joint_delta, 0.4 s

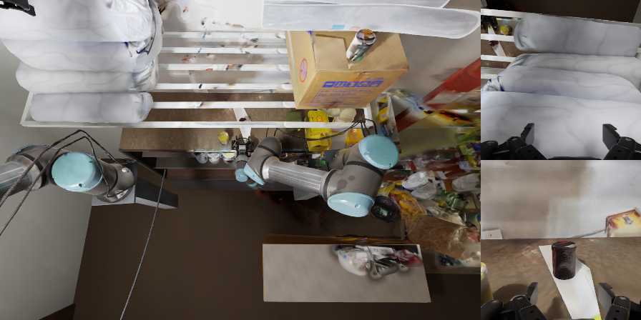R joints 146 43 42 -230 -146 -149, 372 -72 54, 94 -9 -32, -10 -100 -1, 78. L joints 73 -127 112 -104 -82 -16, 374 522 991, 49 0 -87, -1 100 -1, 88. Camera -190 -20 1434, 28 -2 -96, -7 -100 0

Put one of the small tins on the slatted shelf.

R476504469513501477499
